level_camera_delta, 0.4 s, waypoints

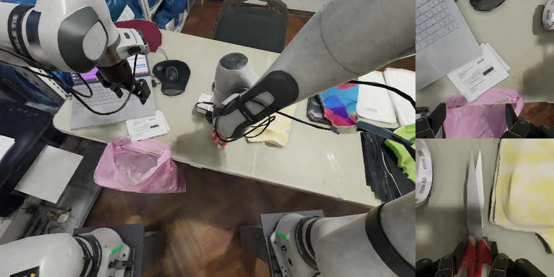R 82 677 357, 2 100 0, 98 -2 -19, 42. L -231 501 364, 0 100 0, 96 0 -29, 81. Camera 717, 3 91 41, 100 -3 0

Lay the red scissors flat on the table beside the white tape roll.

R492526500500500503460 L501500500500499500499
